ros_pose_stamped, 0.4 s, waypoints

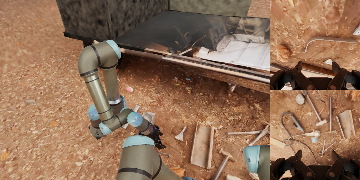R 376 -470 423, 49 -2 -87, 3 100 -1, 88. L 243 4 99, 49 -37 -79, 57 82 -3, 87. Camera -256 -338 1103, 45 57 -69, 79 -62 0
right_pose: {position: {x: 0.3757, y: -0.4704, z: 0.4233}, orientation: {x: 0.013, y: 0.967, z: -0.008, w: 0.254}}
right_gripper: {position: 0.0876}
left_pose: {position: {x: 0.2432, y: 0.0040, z: 0.0987}, orientation: {x: 0.280, y: 0.903, z: -0.111, w: 0.305}}
left_gripper: {position: 0.0873}

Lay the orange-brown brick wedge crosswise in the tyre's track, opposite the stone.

left_pose: {position: {x: 0.1429, y: -0.1307, z: 0.0889}, orientation: {x: 0.357, y: 0.840, z: -0.157, w: 0.378}}
left_gripper: {position: 0.0875}
